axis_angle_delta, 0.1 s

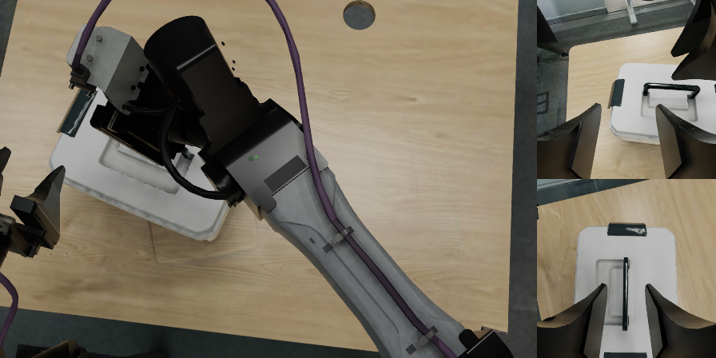R 315 168 257, 23 80 -55, 97 -26 3, 39. L 235 254 297, 97 -16 -17, -17 -98 -7, 56. Camera 99 -13 949, 23 3 -97, 12 -99 0

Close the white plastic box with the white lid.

right position: -0.1 0.0 -0.1; rotation: 0.06 0.63 0.78 0.1; gripper: 4.0
left position: 0.0 0.0 0.0; rotation: 0.49 -0.84 -0.23 0.2
